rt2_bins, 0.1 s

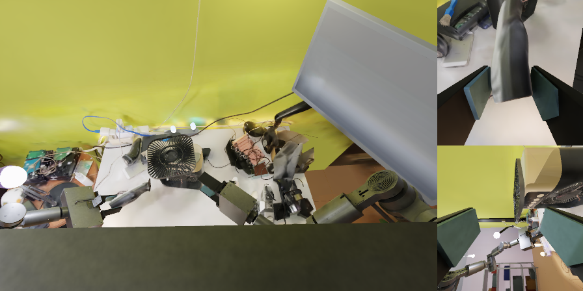R 301 40 264, 61 79 0, -1 0 -100, 70. L 303 385 78, 37 -61 -70, -86 -52 -1, 45. Base. Camera 75 0 836, 53 0 -85, -1 -100 -1

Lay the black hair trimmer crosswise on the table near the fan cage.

0 128 128 128 128 128 128 38 121 112 126 124 130 119 162 128 128 128
